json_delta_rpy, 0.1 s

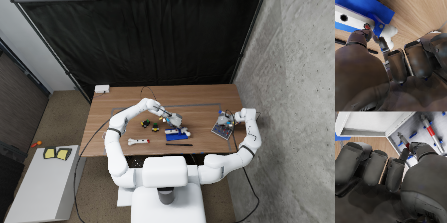R 494 -482 68, 20 -31 -93, -58 -80 14, 4, tips -55 -157 226, -54 -168 228, -30 -144 134, -9 -147 131, 10 -154 123. L 469 -86 131, 25 -7 -97, -11 -99 4, 16, tips -58 155 221, -57 179 222, -30 153 127, -9 155 123, 10 161 115. Camera -190 -2 1392, 54 -2 -84, -5 -100 -1

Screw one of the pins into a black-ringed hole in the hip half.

{"right": {"grip": 0.01}, "left": {"position": {"x": 1.1, "y": 0.0, "z": 0.5}, "rotation": {"roll": 0.1, "pitch": 0.0, "yaw": 4.1}, "grip": 0.19}}
